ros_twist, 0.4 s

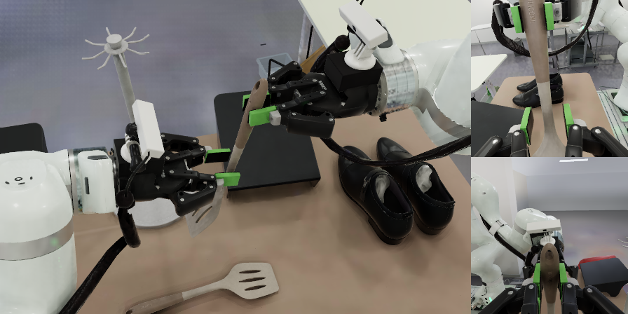R 401 -28 447, -8 100 2, 100 8 0, 24. L 398 13 341, 9 -97 -23, -100 -9 0, 42. Camera -10 93 857, 63 -14 -76, -22 -97 0

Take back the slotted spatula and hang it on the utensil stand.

right_twist: {linear: {x: 0.000, y: 0.000, z: 0.000}, angular: {x: 0.00, y: 0.00, z: 0.00}}
right_gripper: {position: 0.000}
left_twist: {linear: {x: -0.004, y: 0.039, z: 0.072}, angular: {x: 0.24, y: 0.00, z: 0.00}}
left_gripper: {position: 0.042}
